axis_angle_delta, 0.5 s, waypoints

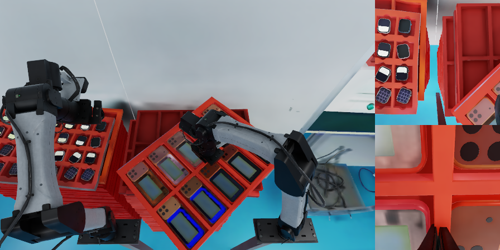R 232 -36 97, 0 -3 -100, -73 -68 2, 4. L 285 350 314, 49 -2 -87, -2 -100 2, 98. Camera -120 39 873, 55 -1 -84, -1 -100 0

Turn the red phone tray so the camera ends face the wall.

right position: 2.1 1.9 -3.3; rotation: 0.02 0.07 -1.00 14.3; gripper: 0.0
left position: 0.0 0.0 0.0
